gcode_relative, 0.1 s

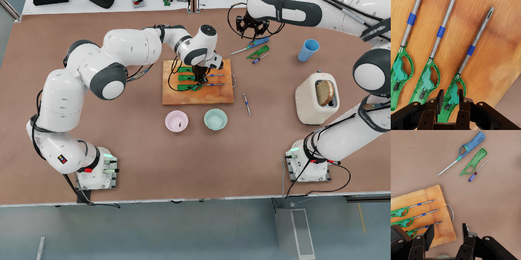R 496 -236 296, 0 0 -100, -27 -96 0, 51. L 412 0 63, -6 12 -99, -90 -44 0, 29. Camera -230 25 1098, 33 0 -94, -4 -100 -1

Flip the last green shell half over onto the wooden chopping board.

T2 G91 G1 X-1.0 Y29.3 Z3.9 A-0.6 B0.5 C-5.3 S59.3
